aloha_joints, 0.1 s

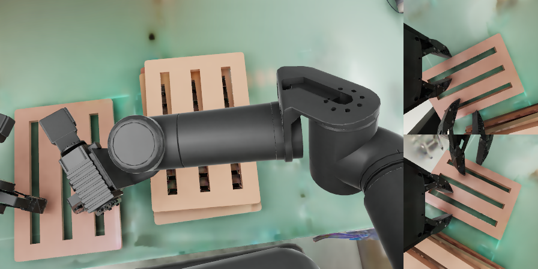R joints -60 -1 92 -84 -134 28 -69, 283 178 25, 5 19 -98, 44 -89 -15, 69. L joints -53 75 -73 -111 100 68 21, 287 327 28, -1 -12 -99, -44 -89 12, 68. Camera 148 -20 873, 25 0 -97, -13 -99 -3
[-0.931, 1.314, -1.280, -1.936, 1.743, 1.187, 0.359, 0.63, -1.055, -0.026, 1.613, -1.464, -2.343, 0.484, -1.203, 0.64]

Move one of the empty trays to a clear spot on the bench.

[-0.924, 1.292, -1.281, -1.935, 1.751, 1.173, 0.321, 0.60, -1.040, -0.010, 1.596, -1.465, -2.325, 0.483, -1.182, 0.60]
